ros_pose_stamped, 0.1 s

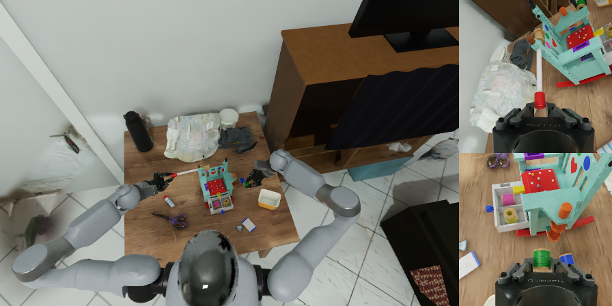R 508 -135 107, -2 47 -88, 100 9 2, 30. L 492 242 221, 66 -44 -61, -74 -23 -63, 19. Camera -81 -37 1403, 52 0 -86, 3 -100 2
right_pose: {position: {x: 0.5077, y: -0.1345, z: 0.1065}, orientation: {x: -0.653, y: -0.717, z: -0.172, w: 0.170}}
right_gripper: {position: 0.0296}
left_pose: {position: {x: 0.4924, y: 0.2423, z: 0.2209}, orientation: {x: -0.655, y: 0.615, z: -0.433, w: 0.074}}
left_gripper: {position: 0.0195}

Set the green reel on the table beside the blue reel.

right_pose: {position: {x: 0.5078, y: -0.1353, z: 0.0717}, orientation: {x: -0.663, y: -0.708, z: -0.169, w: 0.174}}
right_gripper: {position: 0.0000}
left_pose: {position: {x: 0.4925, y: 0.2422, z: 0.2207}, orientation: {x: -0.655, y: 0.615, z: -0.433, w: 0.075}}
left_gripper: {position: 0.0000}
